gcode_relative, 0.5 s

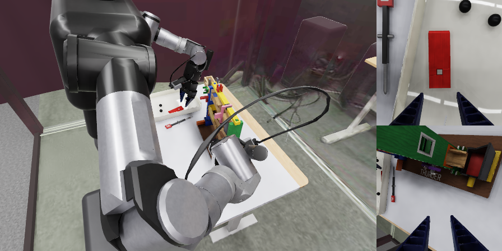R 256 -220 172, 29 59 -75, 17 -80 -57, 29. L 307 253 38, -37 -8 -93, -20 98 0, 46. Camera -19 -605 821, 26 64 -72, 92 -38 0

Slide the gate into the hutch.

T1 G91 G1 X0.0 Y0.0 Z0.0 A0.0 B0.0 C0.0 S29.2
T2 G91 G1 X-4.9 Y-1.3 Z-12.3 A0.0 B0.0 C0.0 S47.3
